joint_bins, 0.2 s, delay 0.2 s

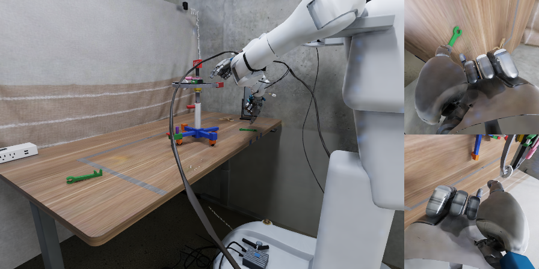R joints 55 -85 -113 -120 69 -33 -3, 599 -215 314, 9 79 -61, -79 43 44, 22, tips -48 -146 232, -45 -174 232, -20 -142 134, 1 -143 131, 21 -149 123. L joints -5 -6 94 -78 59 -4 -35, 405 -317 50, 47 17 -86, 34 -94 0, 26, tips -65 147 218, -64 182 219, -32 149 122, -11 151 120, 9 157 112. Camera -16 916 329, 50 -82 -27, -85 -52 0

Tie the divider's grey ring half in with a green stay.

128 128 128 128 128 128 128 68 128 128 128 128 128 128 128 128 128 128 128 128 128 128 128 129 128 129 135 129 126 134 75 128 128 128 128 128 128 128 128 128 128 128 128 128 128 128
